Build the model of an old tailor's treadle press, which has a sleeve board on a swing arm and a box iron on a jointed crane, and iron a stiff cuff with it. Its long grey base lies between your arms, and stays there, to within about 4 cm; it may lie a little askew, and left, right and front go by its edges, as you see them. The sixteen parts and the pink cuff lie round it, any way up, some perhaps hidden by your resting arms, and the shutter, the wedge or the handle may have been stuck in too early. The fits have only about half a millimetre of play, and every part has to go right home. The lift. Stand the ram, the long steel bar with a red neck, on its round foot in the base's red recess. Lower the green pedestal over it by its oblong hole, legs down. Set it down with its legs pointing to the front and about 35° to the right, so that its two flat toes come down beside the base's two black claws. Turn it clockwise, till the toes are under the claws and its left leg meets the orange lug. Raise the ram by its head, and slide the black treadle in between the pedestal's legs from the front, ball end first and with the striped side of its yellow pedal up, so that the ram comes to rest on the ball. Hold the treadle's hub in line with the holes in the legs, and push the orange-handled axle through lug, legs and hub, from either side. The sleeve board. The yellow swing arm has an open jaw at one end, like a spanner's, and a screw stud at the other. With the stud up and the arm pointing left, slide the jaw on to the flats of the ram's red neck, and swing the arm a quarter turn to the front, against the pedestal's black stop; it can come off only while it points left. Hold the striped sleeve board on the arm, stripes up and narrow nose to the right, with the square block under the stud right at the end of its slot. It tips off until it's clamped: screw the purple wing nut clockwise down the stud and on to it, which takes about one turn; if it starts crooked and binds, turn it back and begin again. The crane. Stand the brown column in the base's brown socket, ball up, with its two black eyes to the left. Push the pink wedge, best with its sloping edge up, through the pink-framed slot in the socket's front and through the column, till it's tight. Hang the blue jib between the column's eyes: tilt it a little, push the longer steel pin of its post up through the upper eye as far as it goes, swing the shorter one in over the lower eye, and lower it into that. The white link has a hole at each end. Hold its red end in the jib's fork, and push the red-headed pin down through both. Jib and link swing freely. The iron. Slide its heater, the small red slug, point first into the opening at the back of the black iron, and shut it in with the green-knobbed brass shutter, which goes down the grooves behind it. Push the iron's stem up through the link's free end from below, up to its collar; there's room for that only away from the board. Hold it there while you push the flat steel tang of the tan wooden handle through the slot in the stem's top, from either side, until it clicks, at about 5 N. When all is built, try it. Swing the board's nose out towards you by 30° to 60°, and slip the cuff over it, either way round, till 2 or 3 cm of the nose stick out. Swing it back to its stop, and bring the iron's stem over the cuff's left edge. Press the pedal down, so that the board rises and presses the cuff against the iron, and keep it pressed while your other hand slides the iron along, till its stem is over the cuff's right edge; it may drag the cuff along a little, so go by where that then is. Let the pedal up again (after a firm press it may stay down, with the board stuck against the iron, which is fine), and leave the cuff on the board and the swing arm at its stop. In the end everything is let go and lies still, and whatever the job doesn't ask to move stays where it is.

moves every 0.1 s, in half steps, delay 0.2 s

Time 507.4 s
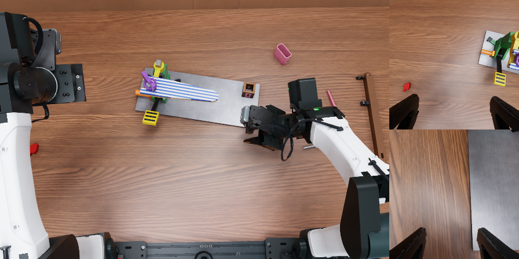C571 R534709321440578516515492599052 L433648328496588548600500508069

R530500492501512443500
R526490512504512444500
R522480528509514444500
R520482541509514444500
R518490542505514445500
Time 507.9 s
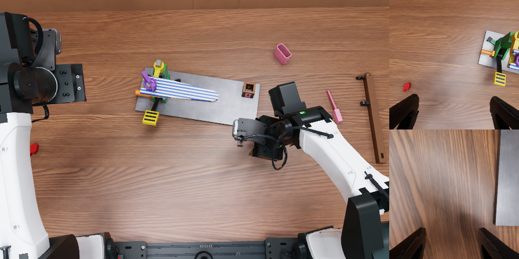C571 R537711315471595510512494599052 L433648328496588548600500508069

R517492546505514448500
R512488548509514452500
R511486543511512464500
R509484540513508473500
R506484537511506477500
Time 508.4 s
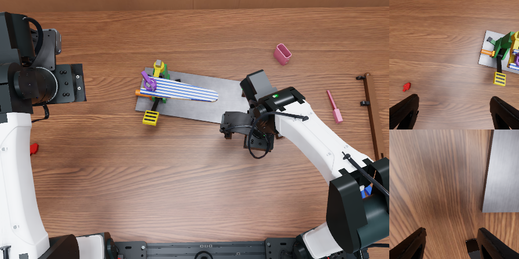C571 R538711319500600506514494599052 L433648328496588548600500508069

R502484533510504481500
R499486533508504482500
R499486533510504484500
R498486528511504488500
R500486521511502491500
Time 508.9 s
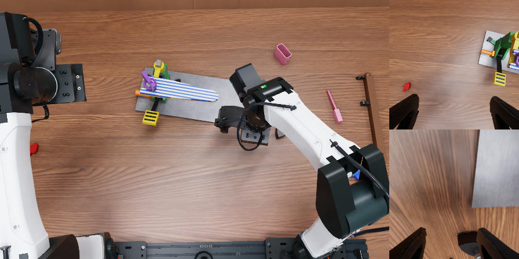C571 R538711323509599505516493599052 L433648328496588548600500508069

R500486518511502491500
R499486517509500492500
R499488514509500492500
R499488514509500495500
R499488514509500495500
